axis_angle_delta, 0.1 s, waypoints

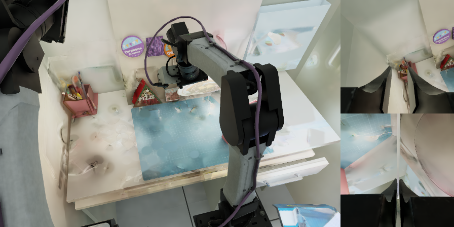R 429 -202 158, 39 -27 -88, 91 -1 41, 2. L 342 161 484, 98 -15 -16, -20 -89 -41, 26. Camera -114 32 702, 60 -13 -79, -22 -98 -1

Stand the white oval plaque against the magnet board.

right position: 0.0 -2.1 -0.4; rotation: -0.90 0.32 -0.31 5.8; gripper: 0.0
left position: 0.0 -0.1 0.0; rotation: 0.03 0.08 -1.00 0.4; gripper: 2.6
